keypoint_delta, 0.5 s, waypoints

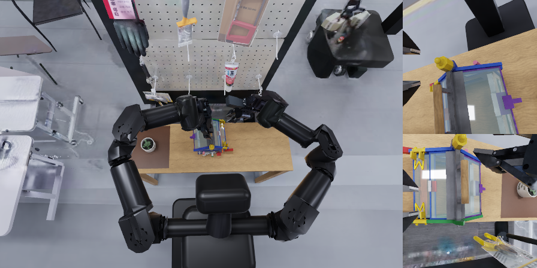R 149 1042 437, -50 87 -3, -5 0 100, 25. L 40 1023 342, 30 89 -35, 23 28 93, 34. Camera 1354, 0 95 32, 100 0 0

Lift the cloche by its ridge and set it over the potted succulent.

R500500500500500495500500504 L470510511523489499572472516
